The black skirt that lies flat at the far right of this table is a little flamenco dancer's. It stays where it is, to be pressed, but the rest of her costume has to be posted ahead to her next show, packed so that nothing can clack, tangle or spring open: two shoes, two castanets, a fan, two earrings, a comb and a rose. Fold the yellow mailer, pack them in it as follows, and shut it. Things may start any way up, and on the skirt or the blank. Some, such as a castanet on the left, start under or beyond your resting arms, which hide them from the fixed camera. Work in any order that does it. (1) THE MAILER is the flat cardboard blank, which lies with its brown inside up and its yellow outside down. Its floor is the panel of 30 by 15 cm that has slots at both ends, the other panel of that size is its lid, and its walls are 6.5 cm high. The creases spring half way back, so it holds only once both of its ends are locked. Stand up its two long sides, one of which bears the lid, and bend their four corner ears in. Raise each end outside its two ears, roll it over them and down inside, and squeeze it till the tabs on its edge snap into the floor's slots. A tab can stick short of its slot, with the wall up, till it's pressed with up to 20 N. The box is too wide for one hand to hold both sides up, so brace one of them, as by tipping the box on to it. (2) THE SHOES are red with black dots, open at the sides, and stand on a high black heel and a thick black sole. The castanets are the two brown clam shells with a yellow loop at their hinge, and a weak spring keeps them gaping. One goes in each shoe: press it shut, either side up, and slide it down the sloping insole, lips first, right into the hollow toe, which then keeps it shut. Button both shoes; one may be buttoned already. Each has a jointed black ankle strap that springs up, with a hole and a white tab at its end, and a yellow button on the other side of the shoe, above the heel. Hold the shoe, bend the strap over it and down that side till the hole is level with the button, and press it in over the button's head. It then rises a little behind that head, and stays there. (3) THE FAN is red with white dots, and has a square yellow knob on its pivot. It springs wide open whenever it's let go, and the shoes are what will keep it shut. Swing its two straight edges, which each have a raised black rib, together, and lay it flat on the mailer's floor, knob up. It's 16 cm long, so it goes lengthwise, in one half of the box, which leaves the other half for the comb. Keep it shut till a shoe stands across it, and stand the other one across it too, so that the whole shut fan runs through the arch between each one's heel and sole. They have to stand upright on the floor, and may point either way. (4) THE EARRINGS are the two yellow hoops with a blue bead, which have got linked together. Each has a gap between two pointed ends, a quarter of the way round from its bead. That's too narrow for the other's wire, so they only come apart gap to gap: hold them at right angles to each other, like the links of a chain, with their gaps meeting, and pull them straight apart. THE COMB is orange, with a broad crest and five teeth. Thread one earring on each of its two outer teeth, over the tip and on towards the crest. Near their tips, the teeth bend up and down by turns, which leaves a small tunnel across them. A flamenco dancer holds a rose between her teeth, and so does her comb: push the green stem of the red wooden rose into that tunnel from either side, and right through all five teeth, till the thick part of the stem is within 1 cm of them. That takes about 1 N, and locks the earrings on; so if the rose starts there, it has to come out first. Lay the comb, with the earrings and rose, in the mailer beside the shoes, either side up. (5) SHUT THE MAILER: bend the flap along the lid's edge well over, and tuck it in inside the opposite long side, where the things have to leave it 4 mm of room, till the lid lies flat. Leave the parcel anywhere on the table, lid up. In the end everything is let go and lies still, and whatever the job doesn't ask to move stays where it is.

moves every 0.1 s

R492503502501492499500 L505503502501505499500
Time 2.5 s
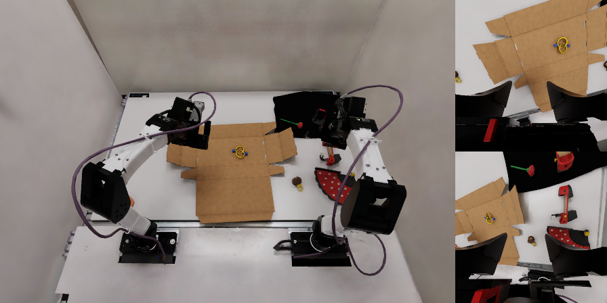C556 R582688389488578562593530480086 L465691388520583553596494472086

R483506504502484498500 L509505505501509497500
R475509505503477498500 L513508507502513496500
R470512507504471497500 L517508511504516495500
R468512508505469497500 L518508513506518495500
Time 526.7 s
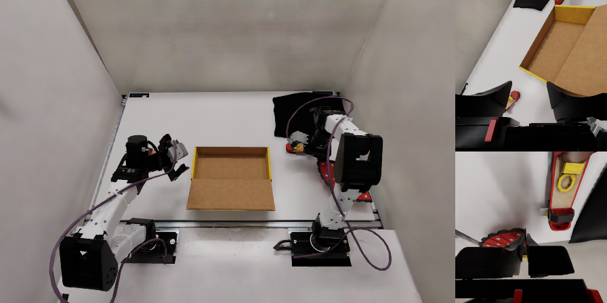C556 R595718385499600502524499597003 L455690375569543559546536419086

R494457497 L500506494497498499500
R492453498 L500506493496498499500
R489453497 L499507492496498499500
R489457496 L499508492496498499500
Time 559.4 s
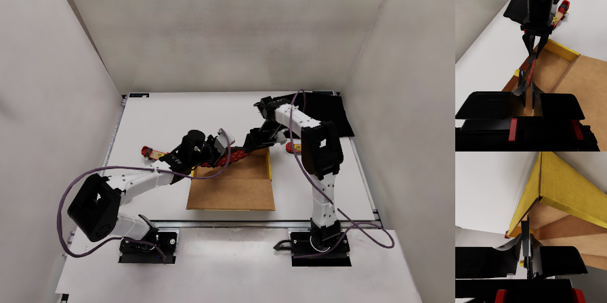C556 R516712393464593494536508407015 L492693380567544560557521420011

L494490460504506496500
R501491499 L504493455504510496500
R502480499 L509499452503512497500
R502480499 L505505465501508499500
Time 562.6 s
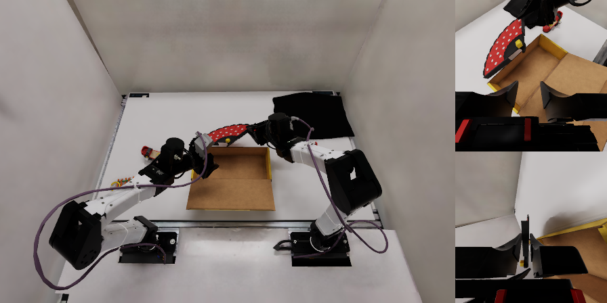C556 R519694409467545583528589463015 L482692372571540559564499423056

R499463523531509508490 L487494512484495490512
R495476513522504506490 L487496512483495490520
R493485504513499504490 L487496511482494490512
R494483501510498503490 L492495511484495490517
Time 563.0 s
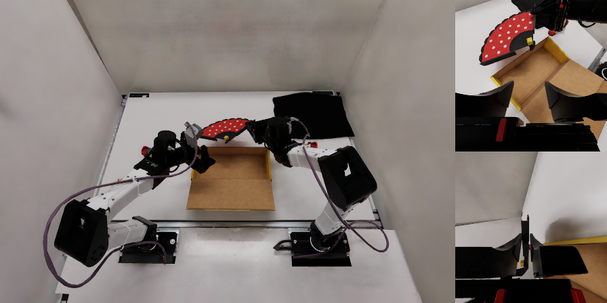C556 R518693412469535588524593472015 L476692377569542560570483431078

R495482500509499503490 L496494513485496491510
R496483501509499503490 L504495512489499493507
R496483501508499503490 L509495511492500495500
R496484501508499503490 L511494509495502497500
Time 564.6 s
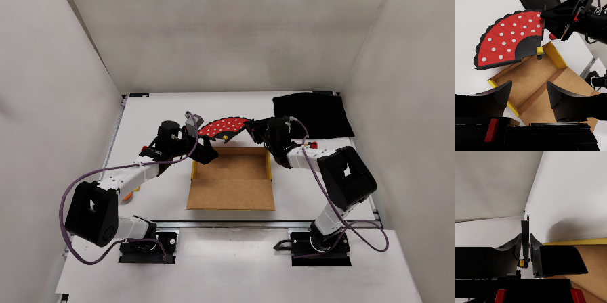C556 R517691411466530589524594477015 L478694384569545556571470437086

R501489502504501501490 L505488506
R501490502504501501490 L505490505
R501490502504501501490 L504495502
R501490502504501501490 L502500499
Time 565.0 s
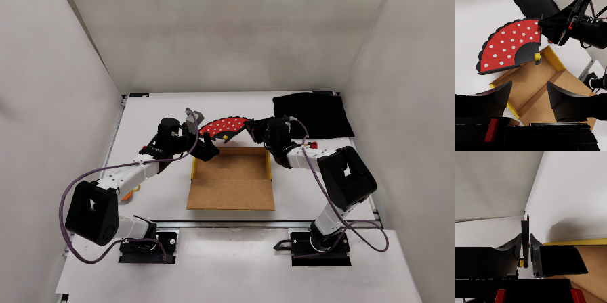C556 R517691411466530589524594477015 L479691385570543557571471436086

R501490502504501501490
R501490502504501501490
R501491502503501501490
R501493502
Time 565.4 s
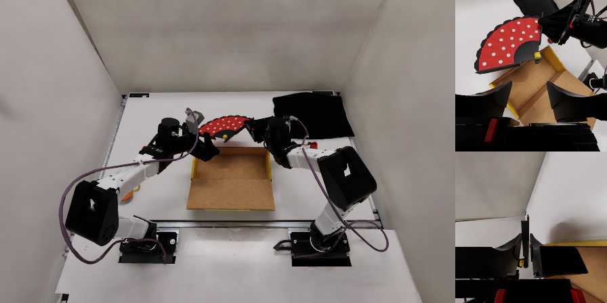C556 R517690412467528590523595479015 L480691385570543557571471436086

R501494501
R501495501
R501495501
R501495501
R501495500
R501495500
R501495501
R501495500
R501495500
R501495500
R501495500
R501495500
R501495500
R501496500
R500496500
R500498500
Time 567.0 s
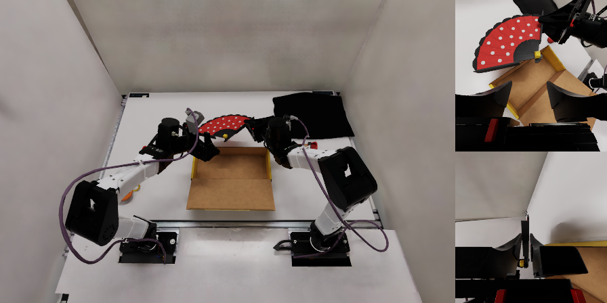C556 R517689412467527590523595479015 L480691385570543557571471436086

hold
hold
L507501508
L514500516
L521499523500501500500
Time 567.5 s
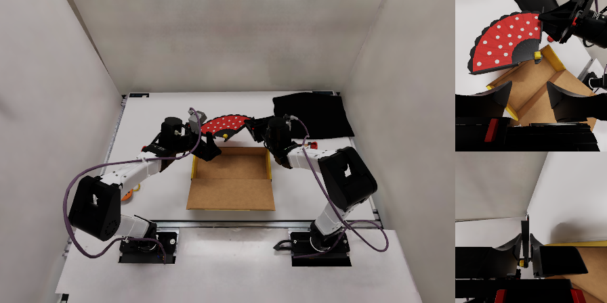C556 R517689412467527590523595479015 L481692386570545555570470435086

L522494528
L520490530505499499500
L519488531506498499500
L517488530506498499500
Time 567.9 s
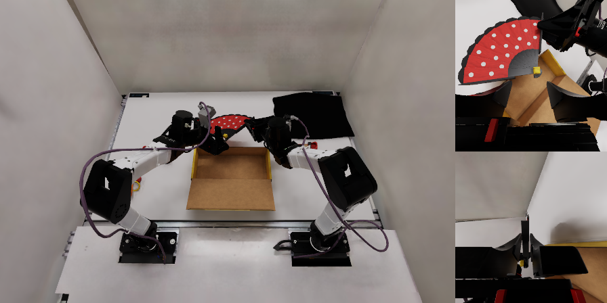C556 R517689412467527591523595480015 L489694393572547552568468434086

L516488529506498499500
L514487527506498499500
L514487526506497499500
L514487526506497498500
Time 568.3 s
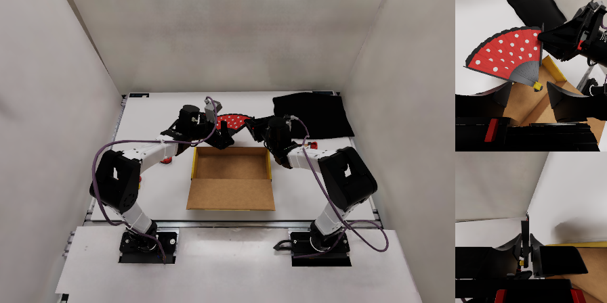C556 R517689412468527591523595480015 L494693398572546552568469434086

L514488527505497498500
L514489527505497499500
L513488526505497499500
L509488520505497499500
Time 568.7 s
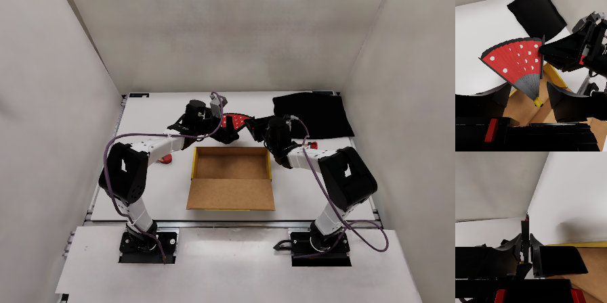C556 R517689412468527591522595480015 L498693404572546552568469434086

L507488512505497499500
L505489506504497499500
L506488503504498499500
L507487501504498499500
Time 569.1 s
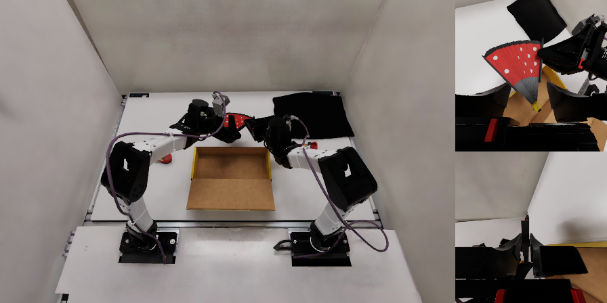C556 R517689412467527591522595480015 L500693405571546553569469434086

L507486500504498499487
L507485500504498499487
L505484501504498499490
L505483501504498499460
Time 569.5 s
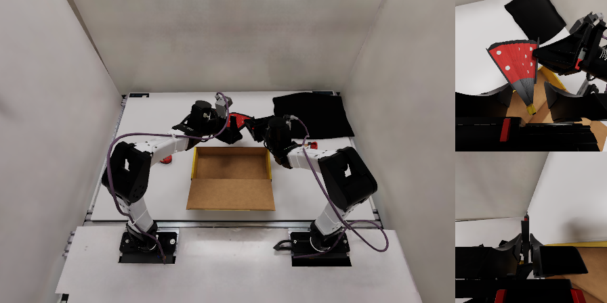C556 R517689412467527590522595480015 L503693403571546553569469434068

L505482500504498498460
L504482500504498498471
L502483502505498498500
L499483504505498498500
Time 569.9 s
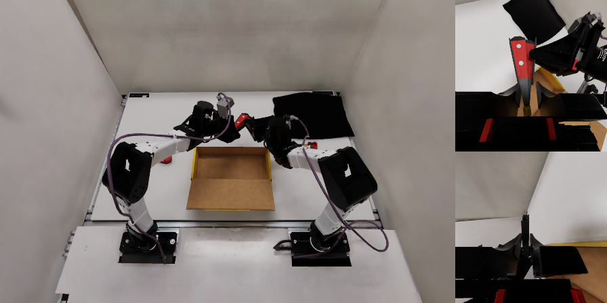C556 R517689412467527590522595480015 L504693402571546553569469434033

L499483503505498498500
L499483503505498498500
L499483503505498498500
L499483503505498498500
L499483503505498498500
L499483503505498498500
L499484503504499498500
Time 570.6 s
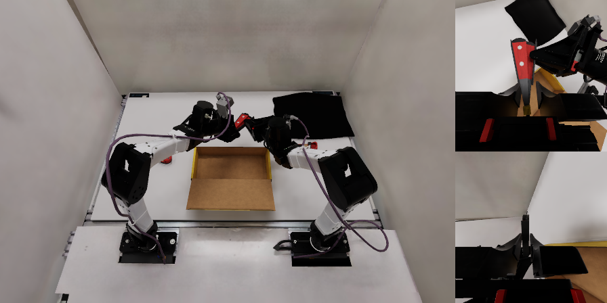C556 R517689412467527590522595480015 L504691403570545555570470435033

L500487502503500499500
L501492502
L501494502
L501494502
L501494502
L501494502
L501494502
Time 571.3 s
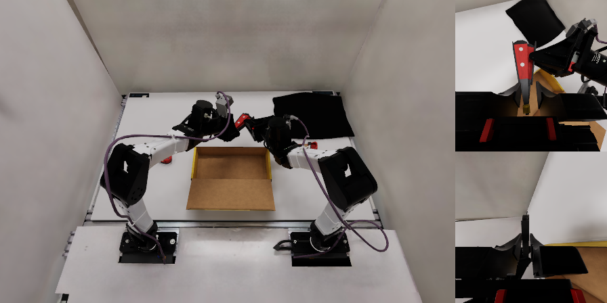C556 R517689412467527590522595480015 L504690403570545555570470435033

L501494502
L501495501
L500497500
hold
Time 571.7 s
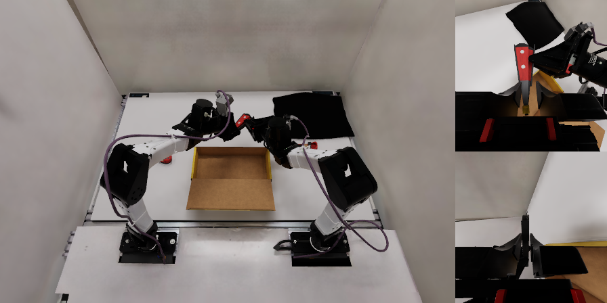C556 R517689412467527590522595480015 L504689403571544556570471435033

hold
hold
L500500499500500500467
L500500499500500500467
L500500499500500500471
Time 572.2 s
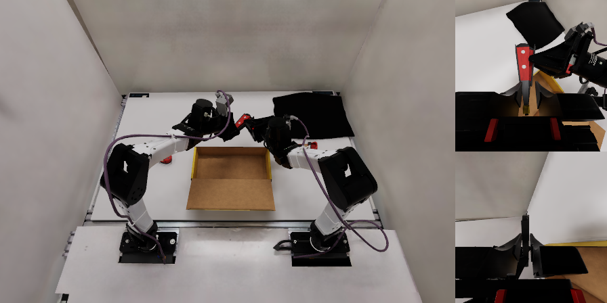C556 R517689412467527590522595480015 L504689403571544556570471435029

L500500499500500500472
L500500499501500500472
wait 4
R501500501500500500518
R501500501500500500518
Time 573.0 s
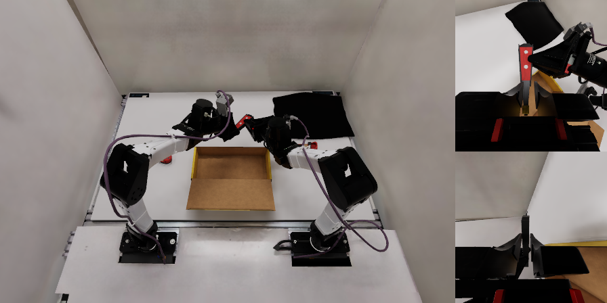C556 R517689412467527590522595480016 L504689403571543555569470434024

R501500501500500500516 L499500500501500500477
L498502501500500500477
L498505501499500501477
L498506501
L498506500
L498506500
L499506500
L499506500
L498506500
L498506501
L498506501
L499506500
L499506500
L498506500
L498506501
L498506501
L498506500
L499506500
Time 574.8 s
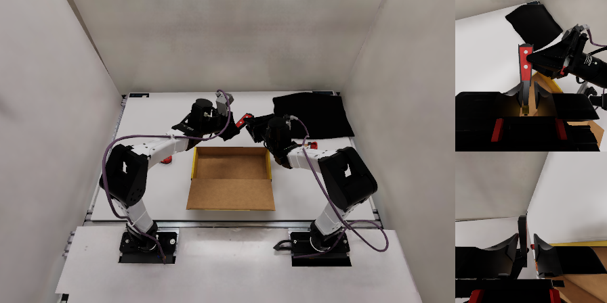C556 R517689412467527590522595480032 L504687403571542556569471434024

R499500500500500500526 L499506500
R499500500500500500526 L498506500
R499500500500500500519 L498506501
L498506501
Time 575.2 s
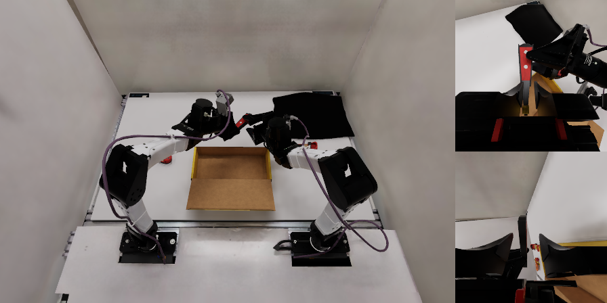C556 R517689412467527590522595480058 L504687403571542556569471434024

L499506500
L499506500
L498506500
R505495490501500500500 L498506501
R509491479502500501500 L498506501
R515491473501500501500 L499506500
R520493472499501500500 L499506500
R523502482493503499500 L499506500
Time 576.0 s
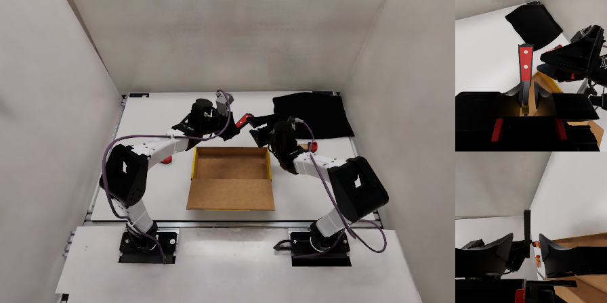C556 R520684406466524591521596482058 L504687403571542556569471434024

R525514489486505498500 L498506501
R530524494481507497500 L498506501
R531527495478508497500 L498506500
R529522496478508498500 L499506500
